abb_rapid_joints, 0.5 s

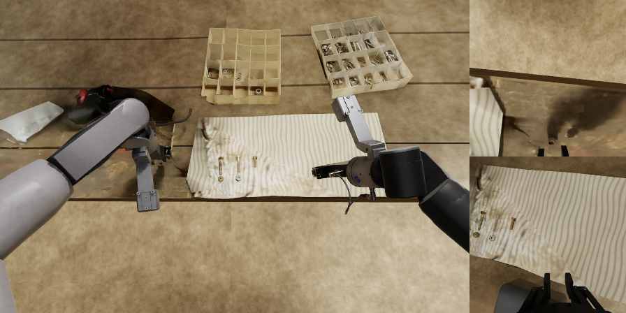R joints 70 58 -72 -99 127 52 -43, 505 -185 111, 40 28 -87, 24 -95 -20, 20. L joints -92 28 115 -59 24 -43 -49, 575 211 24, 22 2 -98, -14 99 -1, 23. Camera 156 -7 858, 46 2 -89, 1 -100 -2
T_ROB_R: MoveAbsJ [70.1,58.5,-71.7,-99.4,127.0,52.0,-43.3], vmax, fine, tool0;
T_ROB_R: g_MoveTo 19.6;
T_ROB_L: MoveAbsJ [-92.0,28.5,114.9,-59.4,24.3,-42.9,-49.2], vmax, fine, tool0;
T_ROB_L: g_MoveTo 22.9;

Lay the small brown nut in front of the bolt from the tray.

T_ROB_L: MoveAbsJ [-90.3,25.6,115.0,-53.4,22.7,-47.0,-48.9], vmax, fine, tool0;
T_ROB_L: g_MoveTo 22.4;
